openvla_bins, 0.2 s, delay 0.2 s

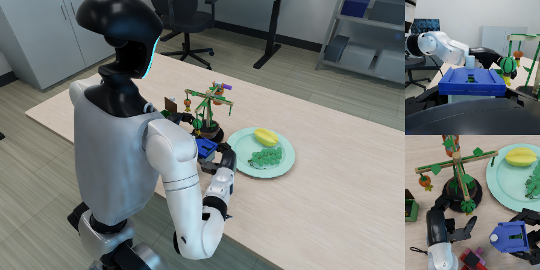R 6 51 791, -77 -46 44, 63 -54 55, 47, tips -36 55 134, -38 110 127, -59 42 53. L -21 -16 890, 97 23 0, 16 -67 73, 38, tips 26 60 119, 27 106 122, 54 44 49. Camera 694, 0 -73 -68

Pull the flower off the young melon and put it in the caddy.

128 128 128 128 128 128 0 128 128 128 128 128 128 128 128 128 128 128 128 128 128 128 118 128 128 128 128 128 128 128 128 128
